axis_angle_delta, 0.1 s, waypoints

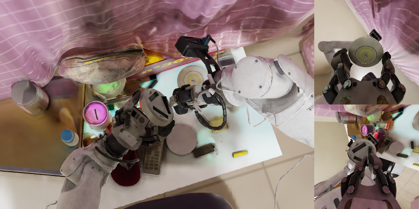R 393 -89 281, 13 65 -75, 1 -76 -65, 4. L 390 -50 264, 39 -81 44, 71 57 41, 92. Camera 186 -8 1288, 20 -4 -98, -21 -98 0

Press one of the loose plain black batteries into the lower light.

right position: 0.8 -0.3 -1.1; rotation: 0.71 0.62 0.33 11.5; gripper: 0.4
left position: 0.0 0.0 0.1; gripper: 5.5
